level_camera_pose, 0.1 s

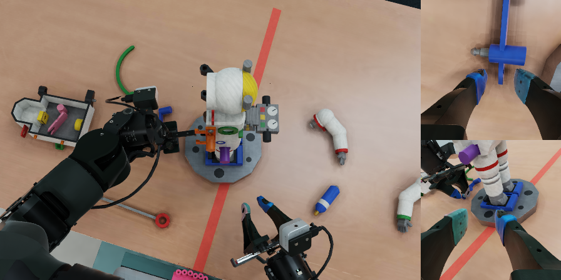R 77 807 144, -44 12 89, 88 28 39, 26. L -101 897 288, 12 98 17, 99 -14 9, 26. Camera 912, 0 95 31, 100 0 0
R519702286456512589588528539026 L475724322512598517599486509026

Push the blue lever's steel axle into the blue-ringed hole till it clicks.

R519702286456512589588528539027 L475724322512598517599486509000
